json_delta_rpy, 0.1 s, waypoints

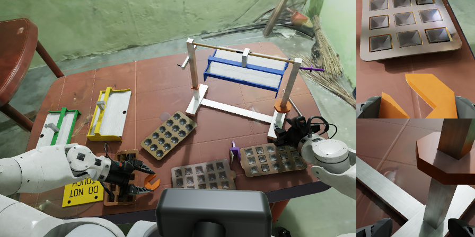R 483 -223 72, 80 29 -52, 38 -92 8, 45. L 270 226 46, 1 -74 -67, -100 -2 0, 54. Camera -4 -11 851, 54 17 -82, 9 -99 -14

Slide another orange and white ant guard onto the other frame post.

{"right": {"position": {"x": -45.0, "y": 52.1, "z": 6.0}, "rotation": {"roll": -1.2, "pitch": -5.4, "yaw": -3.5}, "grip": 0.55}, "left": {"position": {"x": 0.0, "y": 0.9, "z": -0.3}, "rotation": {"roll": 0.3, "pitch": -0.2, "yaw": 0.5}, "grip": 0.16}}
